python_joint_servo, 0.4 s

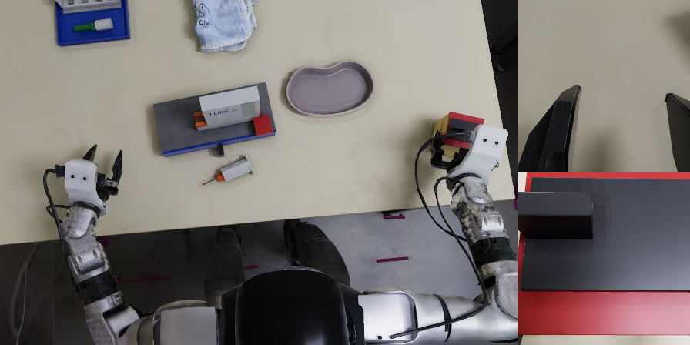R joints 4 -81 15 1 90 7 -14, 284 -372 45, 78 -24 -58, -29 -96 1, 80. L joints 4 44 23 3 -23 17 -35, 305 311 53, 89 -18 -41, -26 -96 -13, 43. Camera 114 31 921, 15 -1 -99, -7 -100 0
right.servo_j([0.076, -1.410, 0.267, 0.020, 1.569, 0.122, -0.251])
right.gripper.move(0.080)
left.servo_j([0.072, 0.768, 0.408, 0.058, -0.408, 0.289, -0.616])
left.gripper.move(0.043)

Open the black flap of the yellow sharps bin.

right.servo_j([0.402, -1.546, 0.071, -0.157, 1.678, -0.024, -0.282])
right.gripper.move(0.081)
left.servo_j([0.216, 0.865, 0.423, -0.237, -0.459, 0.462, -0.663])
